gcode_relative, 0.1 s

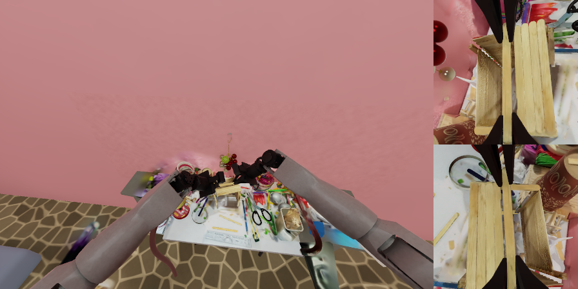R 593 -29 153, 4 65 -76, 97 17 18, 8. L 573 60 151, 39 -62 -69, -92 -19 -35, 7. Base. Camera 157 58 755, 76 0 -65, 1 -100 0

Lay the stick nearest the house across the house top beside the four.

T1 G91 G1 X0.0 Y0.0 Z0.0 A0.0 B0.0 C0.0 S6.5
T2 G91 G1 X0.0 Y0.0 Z0.0 A0.0 B0.0 C0.0 S4.3
